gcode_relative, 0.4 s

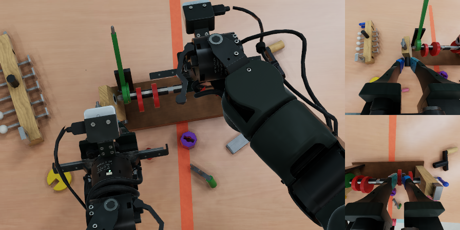R 368 -40 78, 27 3 -96, 11 -99 0, 8. L 283 109 91, 81 9 -58, 11 -99 0, 12. Camera 40 25 918, 30 -2 -95, -6 -100 0

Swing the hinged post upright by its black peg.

T1 G91 G1 X0.0 Y0.0 Z0.0 A0.0 B0.0 C0.0 S0.0
T2 G91 G1 X0.1 Y-9.0 Z0.5 A0.0 B-0.5 C-0.1 S0.0
